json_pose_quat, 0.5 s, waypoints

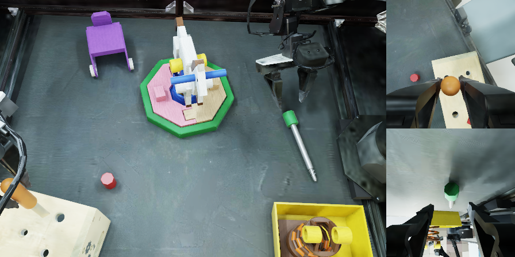R 129 -265 54, -66 -19 -73, 26 -96 1, 50. L -155 194 282, -28 -42 -86, -89 46 6, 19. Camera -261 -11 699, 44 -4 -90, 1 -100 5
{"right": {"position": [0.129, -0.265, 0.054], "rotation": [0.055, 0.922, 0.121, -0.364], "gripper": 0.050}, "left": {"position": [-0.155, 0.194, 0.282], "rotation": [0.237, 0.510, -0.820, 0.109], "gripper": 0.019}}

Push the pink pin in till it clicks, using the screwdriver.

{"left": {"position": [-0.159, 0.190, 0.287], "rotation": [0.236, 0.484, -0.832, 0.133], "gripper": 0.000}}
